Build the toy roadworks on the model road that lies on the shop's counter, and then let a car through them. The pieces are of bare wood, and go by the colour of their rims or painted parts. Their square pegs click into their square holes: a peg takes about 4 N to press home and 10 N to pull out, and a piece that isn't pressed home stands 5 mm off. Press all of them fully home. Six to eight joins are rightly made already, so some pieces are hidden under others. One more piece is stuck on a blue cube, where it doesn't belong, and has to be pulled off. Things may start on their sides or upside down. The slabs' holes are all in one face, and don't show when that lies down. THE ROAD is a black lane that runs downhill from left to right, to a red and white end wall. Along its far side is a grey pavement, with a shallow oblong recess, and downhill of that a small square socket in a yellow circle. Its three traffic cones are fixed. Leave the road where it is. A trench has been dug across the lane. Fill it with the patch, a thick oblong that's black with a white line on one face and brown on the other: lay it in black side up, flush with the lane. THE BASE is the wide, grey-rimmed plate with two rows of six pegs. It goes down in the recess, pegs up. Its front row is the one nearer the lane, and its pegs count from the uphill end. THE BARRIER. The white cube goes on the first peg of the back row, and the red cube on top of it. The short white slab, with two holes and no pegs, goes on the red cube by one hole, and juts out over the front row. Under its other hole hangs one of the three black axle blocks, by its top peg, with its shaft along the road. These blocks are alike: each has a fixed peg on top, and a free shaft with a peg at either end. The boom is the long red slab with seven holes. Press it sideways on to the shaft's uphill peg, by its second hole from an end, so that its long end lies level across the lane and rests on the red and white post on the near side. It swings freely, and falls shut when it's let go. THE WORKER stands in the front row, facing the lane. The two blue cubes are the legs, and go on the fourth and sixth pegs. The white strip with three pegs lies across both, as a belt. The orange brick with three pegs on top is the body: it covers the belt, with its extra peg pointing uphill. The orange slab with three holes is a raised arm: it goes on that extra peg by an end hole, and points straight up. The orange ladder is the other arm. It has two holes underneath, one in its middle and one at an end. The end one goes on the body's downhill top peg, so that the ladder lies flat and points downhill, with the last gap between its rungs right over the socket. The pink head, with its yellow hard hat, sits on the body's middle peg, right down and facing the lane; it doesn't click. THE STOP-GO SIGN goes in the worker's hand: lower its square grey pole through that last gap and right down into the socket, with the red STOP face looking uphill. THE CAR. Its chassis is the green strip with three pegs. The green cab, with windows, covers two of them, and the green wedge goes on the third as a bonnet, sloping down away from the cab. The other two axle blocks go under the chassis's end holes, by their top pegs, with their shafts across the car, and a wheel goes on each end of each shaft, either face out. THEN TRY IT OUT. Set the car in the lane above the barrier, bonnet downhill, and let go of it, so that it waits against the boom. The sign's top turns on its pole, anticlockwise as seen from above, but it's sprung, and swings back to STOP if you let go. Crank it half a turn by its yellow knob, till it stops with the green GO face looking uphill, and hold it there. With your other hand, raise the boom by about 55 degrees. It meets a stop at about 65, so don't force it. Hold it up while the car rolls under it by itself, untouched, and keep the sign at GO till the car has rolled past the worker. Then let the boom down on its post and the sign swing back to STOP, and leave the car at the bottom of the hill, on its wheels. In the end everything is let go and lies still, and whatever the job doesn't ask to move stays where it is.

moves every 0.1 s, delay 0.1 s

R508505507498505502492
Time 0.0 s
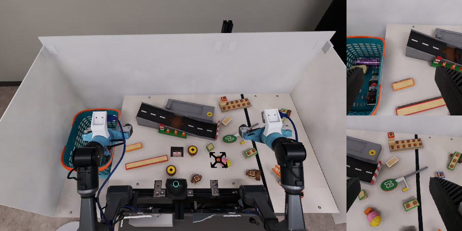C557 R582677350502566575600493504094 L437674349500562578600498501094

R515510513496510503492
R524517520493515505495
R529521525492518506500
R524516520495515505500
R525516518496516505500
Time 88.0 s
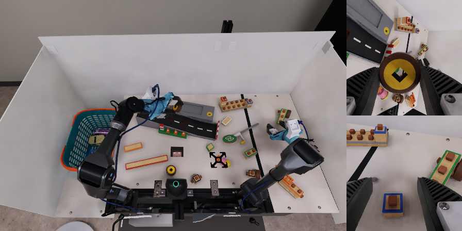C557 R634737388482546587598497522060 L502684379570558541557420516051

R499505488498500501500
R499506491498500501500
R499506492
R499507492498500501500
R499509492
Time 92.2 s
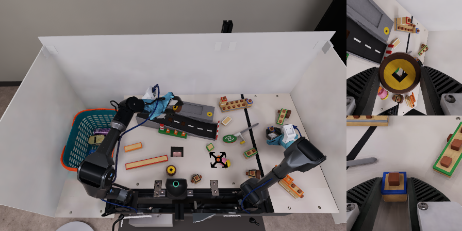C557 R633749386481551584597499523031 L502684379570558541557420516051

R500500500500499500470
R500499500500500500470
hold
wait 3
R499491501
R499482501
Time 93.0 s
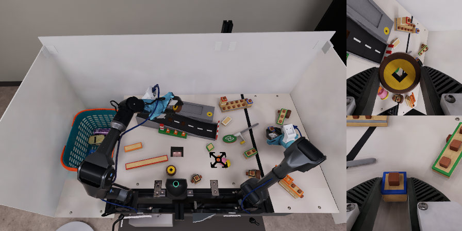C557 R634749386481551584597499522031 L502684379570558541557420516051

R494474515499499500490
R490468528498498498490
R485471537497498498490
R483476538498500498490
R483480536498501498490
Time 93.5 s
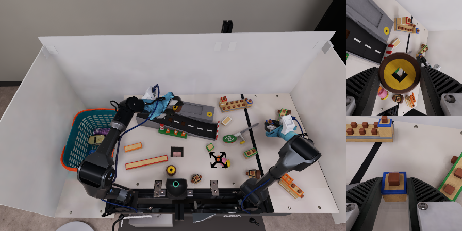C557 R629740395478553582597500525031 L502684379570558541557420516051

R482481535
R482480535501502498490
R481480535502502498490
R479481534503502499490
R478480535504502499490
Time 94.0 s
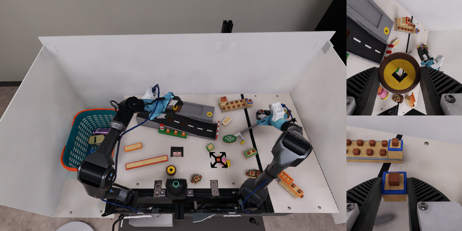C557 R619736409478556580596499527031 L502684379570558541557420516051

R477480534504503500490
R475483533504503501490
R473486532504503501490
R472488530504503502490
R483492521503503501490
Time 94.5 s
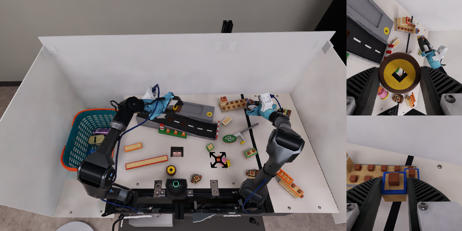C557 R606731421478553582596498527031 L502684379570558541557420516051

R486501517502503501490
R487507514502503501490
R488509514501503501490
R488509512
R491508509
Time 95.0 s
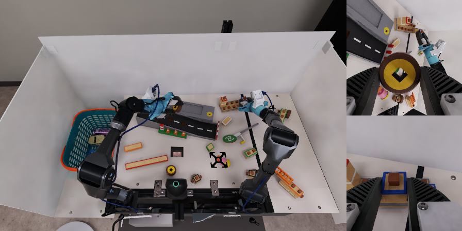C557 R598732428478550584597500525031 L502684379570558541557420516051

R497508506
R501508504
R502508503501502499490
R502509501
R502510500500502499490
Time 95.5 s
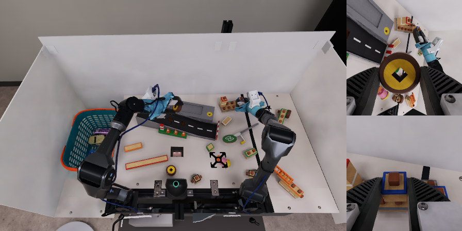C557 R596735430479550584597500524031 L502684379570558541557420516051

R502511500
R501509500
R501507500
R501504499
R501503499
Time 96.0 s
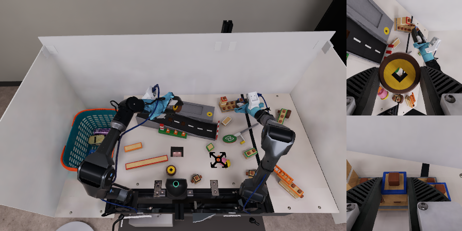C557 R596738430480550584597500523031 L502684379570558541557420516051

R501502499
R501502499
R501502499
hold
hold
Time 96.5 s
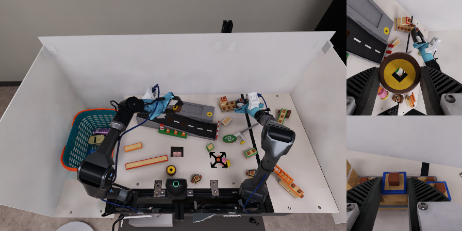C557 R596738430480550584597500523031 L502684379570558541557420516051

hold
hold
R500503500
R500506500
R500508500
R499508500
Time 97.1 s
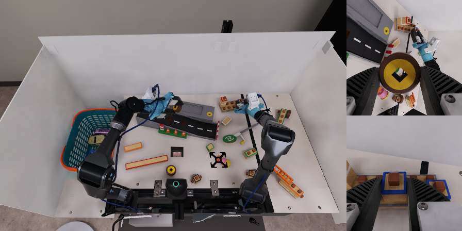C557 R597740430481551584597499522031 L502684379570558541557420516051

R499504500
R498501500
R498499500
R498498501
R497498501
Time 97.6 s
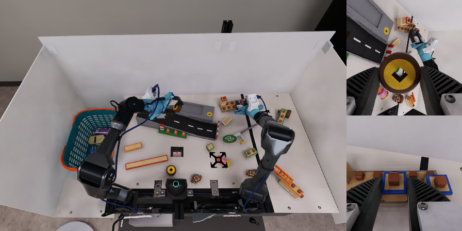C557 R597742429482551584598499522031 L502684379570558541557420516051

R497498501
R498497501
R498498501
R498498500
hold
hold
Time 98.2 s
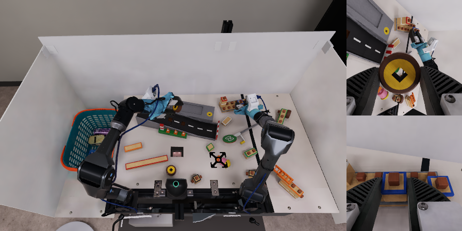C557 R596741429481551584597499522031 L502684379570558541557420516051

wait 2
R500502500
R500504500
R500505500
R501507500
R501505500
R500503500
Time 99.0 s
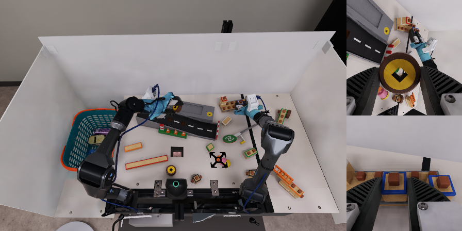C557 R596742429480550584597500523031 L502684379570558541557420516051

R500503500
R500503500
R501503500
R501503500
R501503500
R501503499
R501502499
hold
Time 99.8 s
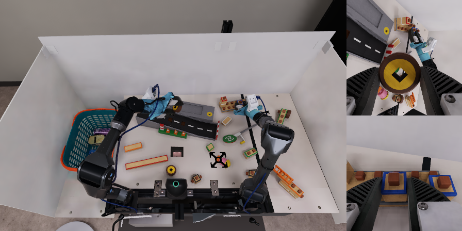C557 R596743430480550584597500523031 L502684379570558541557420516051

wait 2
R500506498498500500490
R501512495497501500490
R501517493495501499490
R502520492494501499490
R502525490493501499490
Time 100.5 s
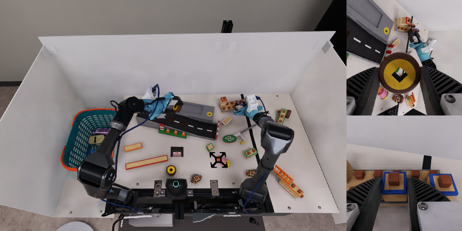C557 R596744429480551584597500523031 L502684379570558541557420516051

R503530488491502498490
R503535486490502498490
R504540483489502498490
R504544481487502498490
R504548480486502498490
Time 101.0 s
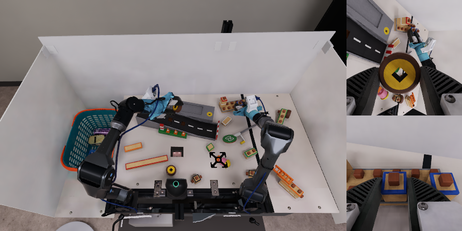C557 R596744429481551584597500522031 L502684379570558541557420516051

R504546480487502498490
R504545481487502498490
R503531486491501498490
R501517492495501499490
R501505498498501500490
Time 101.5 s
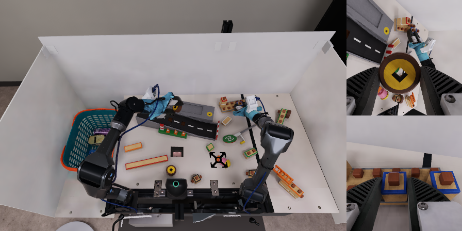C557 R596745429481551584598500522031 L502684379570558541557420516051

R500495502501500500490
R500497502
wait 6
R499490501 L494505506501497502490
R498481502 L488510513502495505490
R491471506499502503490 L479516521505492508490
R484461510499504505490 L472521527506489510490
R483459512500504505490 L474520525505490509490
R477459515501505504490 L473518524506491510490
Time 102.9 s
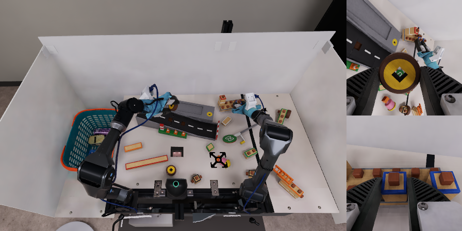C557 R593741430482555582598503519031 L496688385562561549562424517051

R472461516501506504490 L472517524507491510490
R468463517501507504490 L470519526507491511490
R464466516502507504490 L468518526508491512490
R463469514503507504490 L468516525509491512490
R463472513503508503490 L468516525509491512490
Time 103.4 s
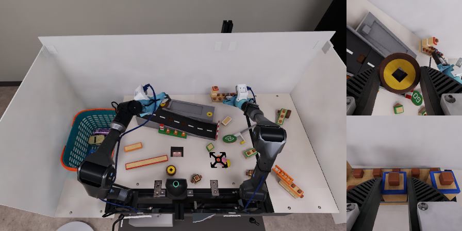C557 R579732436485556581599509512031 L485694393547563561571431517051

R463475511503508503490 L468515524509492512490
R462477509503508503490 L469513523509493512490
R462480507503507503490 L469512522509494513490
R461484504502507503490 L471511520510496513490
R461489501502507503490 L472509519510496513490
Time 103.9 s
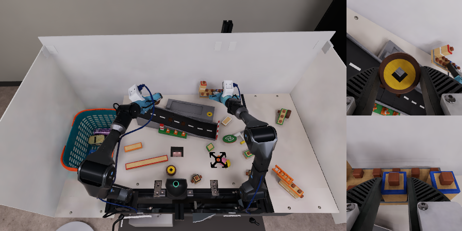C557 R561727439490555583599511505031 L473698402531561573579441516051

R462493499501508503490 L473508518511497513490
R463496496501508502490 L476506517511498513490
R463496494501507500490 L478505516511500513490
R464496493501507500490 L480504515511501513490
R465498489501507500490 L483504513511502514490
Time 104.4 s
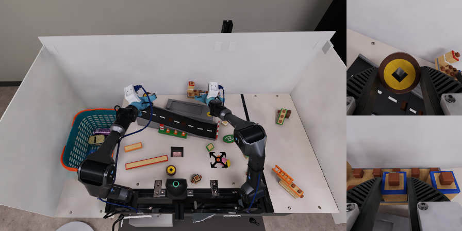C557 R543729436495556583599512497031 L463700408519554582588453511051

R466499486501508500490 L486504512511503514490
R467501484501508499490 L488503511511504514490
R470501481502509498490 L492503509511506513490
R472501478502509496490 L495503507511507513490
R476501477502510496490 L498503506510508512490
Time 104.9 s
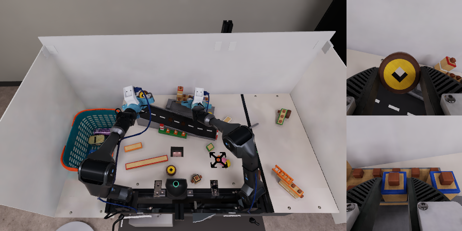C557 R527732429503556583599509490031 L458701411515545588595469500051

R483498476504511494490 L501504504510508511490
R493495485504509496490 L503504502507509508490
R497492484505511494490 L507506500508512509490
R501490491505508495490 L514509496508516510490
R506489496504507497490 L520513492508519511490
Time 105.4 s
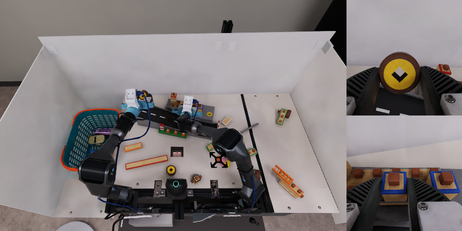C557 R518735419515554583598501481031 L457702412519536592598484486051

R506490500503504499490 L526516486507521510490
R505490502502502500490 L529518481506523509490
R506491503502502500490 L531521476504523507490
R506491503502502499490 L533523472503524506490
R505491503502502500490 L524518479501517504490
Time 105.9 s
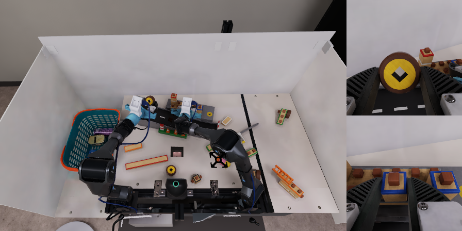C557 R518735418518552583598500479031 L467707406540531586591500458051

R504493502 L521517479500515502490
R503495502 L518515479499513502490
R502496501 L517516479498513501490
R502497501 L516515480498512501490
R501497501 L511511487498508500490
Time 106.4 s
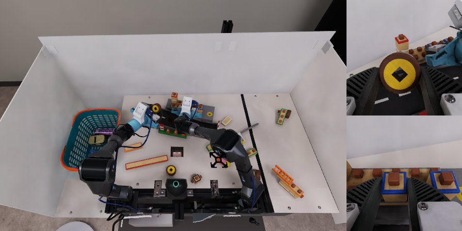C557 R519734418520551583597500477031 L475712398555532577580504441051

R501497501 L509510489498506500490
R500498500 L507510490497505500490
L507511489497505500490
L507510489497505500490
L507509490497505499490
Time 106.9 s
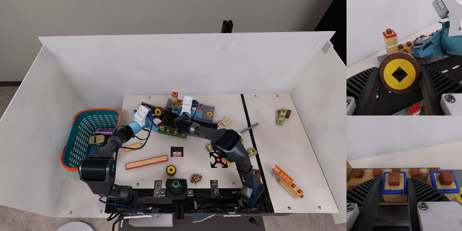C557 R519733419520551584597500477031 L478714393561533572575504434051

L506509490497505499490
L506509490498505499490
L505509492498504499490
L504507494498502500490
L502506497
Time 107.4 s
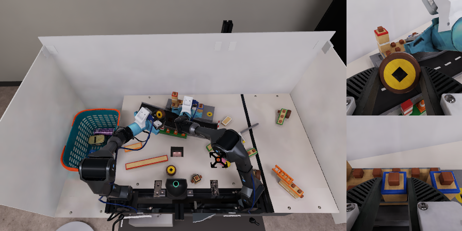C557 R519733419520551584597500477031 L479715391565533569572503431051

L502506497
L501505498
L500506498
L500505498
L500504499
L500503499
hold
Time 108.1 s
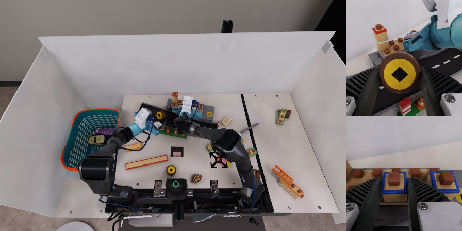C557 R519733419520551584597500477031 L479716390565534568572503430051

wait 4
R499503501
R498506502
R497508503
R496509503
R497509503
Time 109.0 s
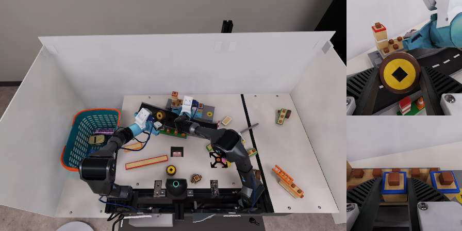C557 R519733419520551584597501477031 L479717390565534568572502430051

R497507502
R497505502
R497504502
R497504502
R498504501
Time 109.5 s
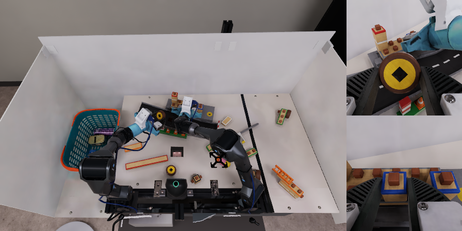C557 R519734419520551584597501477031 L479717390565534568572502430051

R499503501
R499502501
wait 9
R500502500
R500505500
R500507500
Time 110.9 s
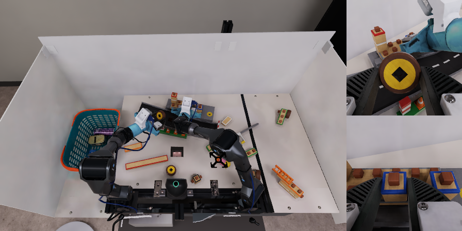C557 R518735419519551584597501477031 L479717390565534568572502430051

R500508500
R500508500
R501508499
R501506499
R501505499
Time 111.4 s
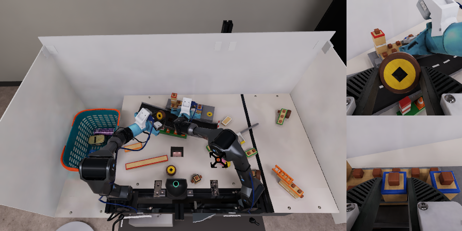C557 R518737420519551584597501477031 L479717390565534568572502430051

R501505498
R501504498
R501504498
R501504498
R501504498
R501504498
R501503498
hold
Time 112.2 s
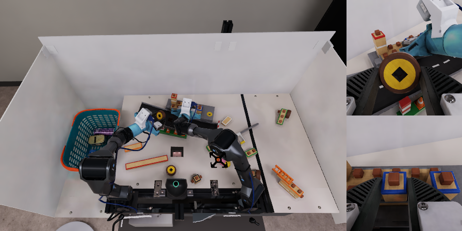C557 R518738420519551584597501477031 L479717390565534568572502430051

hold
hold
R500501500500500500514
R500500500500500500508
R500500499500500500506
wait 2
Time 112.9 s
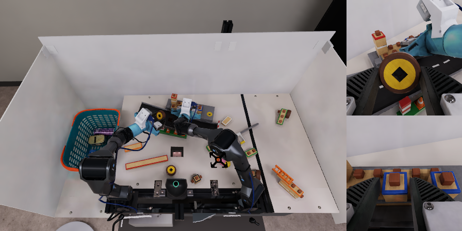C557 R518738420519551584597501477039 L479717390565534568572502430051

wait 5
R500492495
R499484490
R504471487499502500500
R508460484499503499500
R522466491497505498500
R534475498495506497500
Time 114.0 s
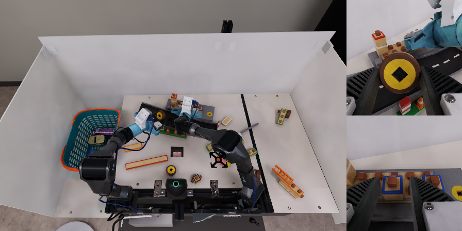C557 R520730416520551583597500476039 L479717390565534568572502430051

R541484504493506497500
R534490505495506498500
R535492505495506498500
R537493505494505498500
R543493506493505498500
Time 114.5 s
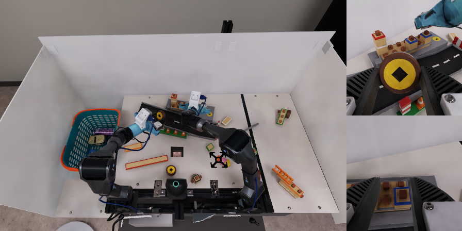C557 R532725417528556578595494470039 L479717390565534568572502430051

R533494505495504499500
R533495504495504500500
R535496504494503500500
R541497504493503500500
R530497504495502500500
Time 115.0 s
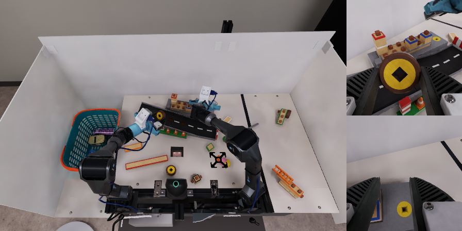C557 R548723419535562571593489464039 L479717390565534568572502430051

R529498503495502501500
R532499502494502501500
R538498502493502501500
R530497502496501501500
R529498502496500502500
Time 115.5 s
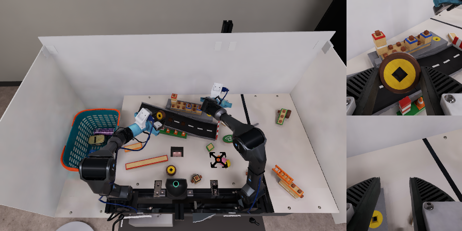C557 R563723419539567563590484460039 L479717390565534568572502430051

R531498502496500502500
R537499502495500503500
R528499502497500502500
R528499501497500502500
R531499501498500503500
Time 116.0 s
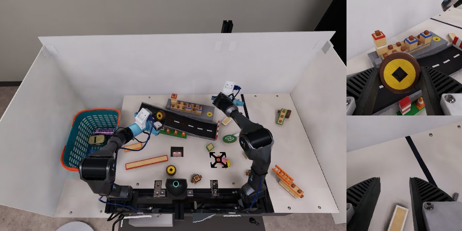C557 R578723419540572556589482459039 L479717390565534568572502430051

R537499500497499503500
R528498501498500503500
R528499501499499503500
R531500501500499503500
R537499501500499503500
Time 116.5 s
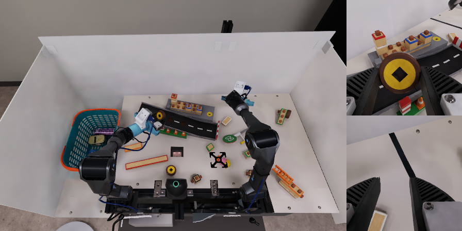C557 R591725417539576552589482459039 L479717390565534568572502430051

R528498501
R528498500
R531499500501498503500
R537500500502498503500
R528499501502499502500
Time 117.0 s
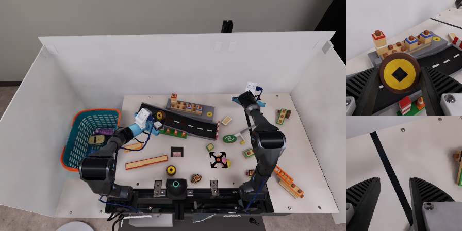C557 R605727415538578549589483459039 L479717390565534568572502430051

R528499501503499502500
R531500500503499501500
R537501499504499501500
R528499500504500501500
R528499500504500501500
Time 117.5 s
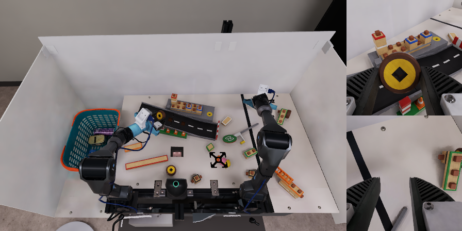C557 R619729413537579548589484458039 L479717390565534568572502430051

R532501500505500500500
R539503498505500500500
R529502500504500500500
R529504499504500500500
R531509498504500499500
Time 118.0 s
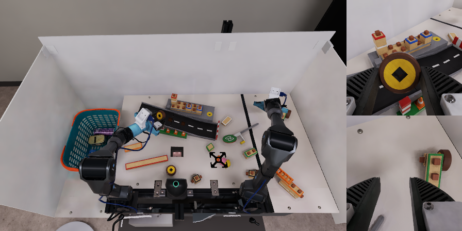C557 R632731410538578550589485456039 L479717390565534568572502430051

R536512497504501499500
R529509498504501499500
R524508499504501499500
R521506500504500499500
R520506500504500499500
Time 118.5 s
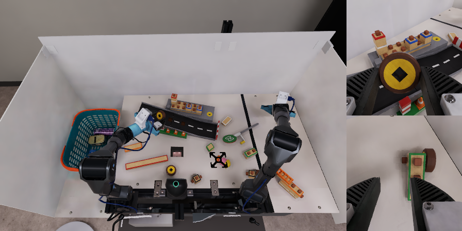C557 R643735407540577550588484455039 L479717390565534568572502430051

R519506500504500499500
R515505501504500500500
R512504502503500500500
R511503503503501499500
R511503503503501499500
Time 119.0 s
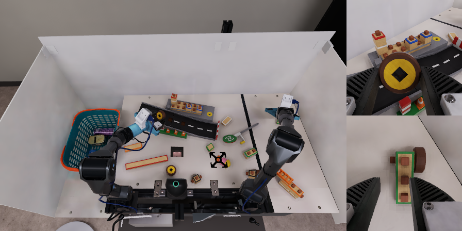C557 R649737405540576551588485454039 L479717390565534568572502430051

R511502503503501499500
R512502502503501499500
R510502502503500499500
R508501503503500499500
R505500504
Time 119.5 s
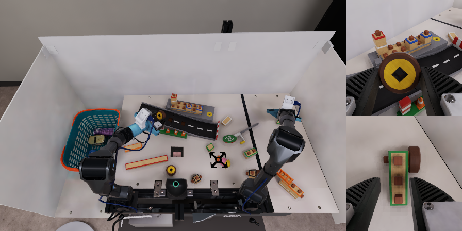C557 R651739404541575551587484453039 L479717390565534568572502430051

R504499505
R504499505
R504499505
R503498504
R502498503
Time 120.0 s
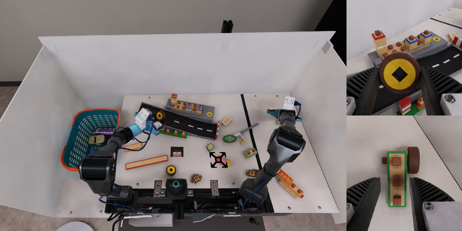C557 R652739404541575552587485453039 L479717390565534568572502430051

R501498502
R501498502
R501498501
R501498501
hold
